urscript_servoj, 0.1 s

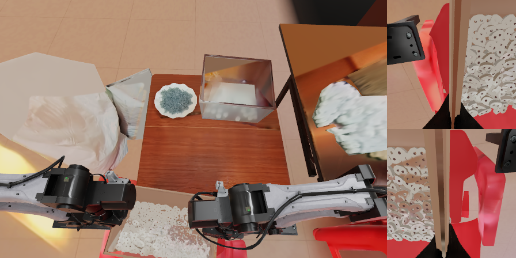R joints 97 65 57 -74 -7 103, -43 -123 144, -14 12 -98, -12 -99 -11, 2. L joints -89 55 52 -79 10 -83, -24 160 141, -16 -13 -98, -11 -98 15, 3. Camera -102 -46 836, 48 -1 -88, 3 -100 2
servoj([1.6863, 1.1282, 0.9969, -1.2989, -0.1194, 1.7952]) # right
rq_move(248) # right
servoj([-1.5462, 0.9646, 0.9045, -1.3783, 0.1699, -1.4481]) # left
rq_move(248) # left

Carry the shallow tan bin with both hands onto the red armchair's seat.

servoj([1.8691, 1.1655, 0.8731, -1.1420, -0.0248, 1.9902]) # right
rq_move(255) # right
servoj([-1.7626, 0.9588, 0.7788, -1.2371, 0.0754, -1.6580]) # left
rq_move(255) # left
